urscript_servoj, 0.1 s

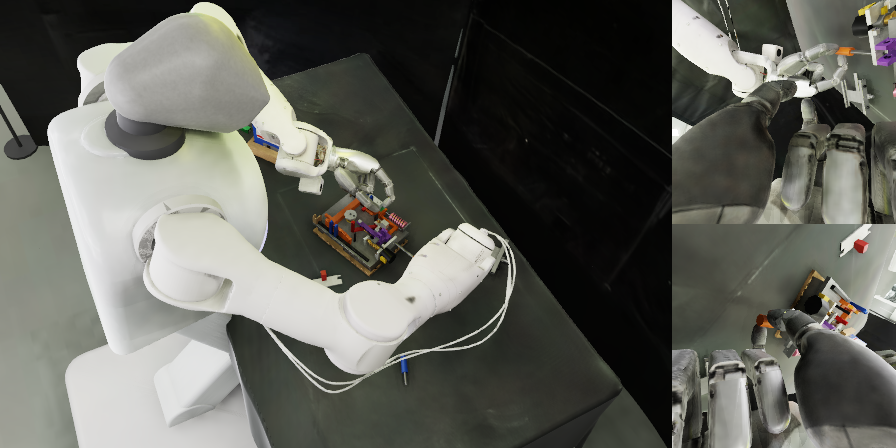R joints 75 -43 0 65 -96 30 16, 485 -184 58, -39 23 -89, -91 -21 35, 10, tips -44 -87 194, -42 -101 193, -27 -77 97, -8 -80 92, 11 -86 81. L joints 82 -36 -17 108 -43 -42 -22, 425 -76 178, 7 -87 -49, 92 25 -32, 15, tips -45 81 193, -45 104 192, -27 78 98, -5 79 94, 13 85 84. Camera -59 -776 1223, 29 53 -80, 89 -46 1
servoj([1.3149, -0.7557, 0.0063, 1.1385, -1.6789, 0.5281, 0.2855]) # right
rq_move(229) # right
set_thumb([-0.044, -0.087, 0.194]) # right
set_index([-0.042, -0.101, 0.193]) # right
set_middle([-0.027, -0.077, 0.097]) # right
set_ring([-0.008, -0.080, 0.092]) # right
set_little([0.011, -0.086, 0.081]) # right
servoj([1.4249, -0.6314, -0.2928, 1.8877, -0.7496, -0.7373, -0.3898]) # left
rq_move(215) # left
set_thumb([-0.045, 0.081, 0.193]) # left
set_index([-0.045, 0.104, 0.192]) # left
set_middle([-0.027, 0.078, 0.098]) # left
set_ring([-0.005, 0.079, 0.094]) # left
set_little([0.013, 0.085, 0.084]) # left

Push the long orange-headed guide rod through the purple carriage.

servoj([1.3118, -0.7559, 0.0092, 1.1504, -1.6728, 0.5279, 0.2709]) # right
rq_move(255) # right
set_ring([-0.008, -0.079, 0.092]) # right
rq_move(209) # left
set_thumb([-0.044, 0.082, 0.193]) # left
set_index([-0.045, 0.103, 0.191]) # left
